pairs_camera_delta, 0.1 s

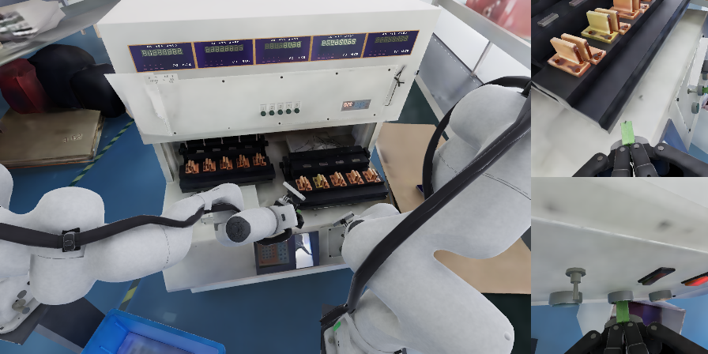R 366 285 1030, 30 39 87, 83 -56 -4, 0. L 117 132 964, 55 -1 83, 74 47 -48, 0. Camera 772, 0 -72 -70

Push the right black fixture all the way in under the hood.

R: position x=-1 y=-3 z=+5 rotation rx=+0.4 ry=-0.2 rz=-0.2 grip=+1 | L: position x=-2 y=-6 z=+6 rotation rx=-0.1 ry=-0.1 rz=+0.1
